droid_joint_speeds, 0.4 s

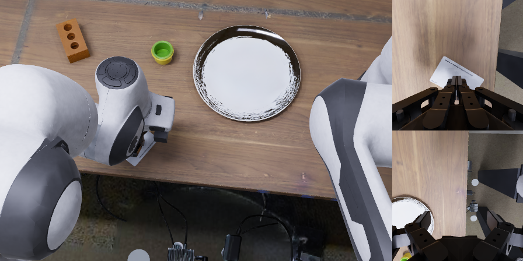R joints 0 -41 1 -153 1 112 46, 332 -240 310, 0 1 -100, -100 0 0, 85. L joints -4 5 -8 -159 1 163 33, 372 166 40, -2 0 -100, -100 2 2, 1. Camera 13 0 1109, 35 3 -94, 10 -100 0

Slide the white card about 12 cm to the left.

[0.00, 0.00, 0.00, 0.00, 0.00, 0.00, 0.00, 0.00, 0.01, 0.00, -0.01, 0.00, 0.01, 0.00, -0.01, 0.99]
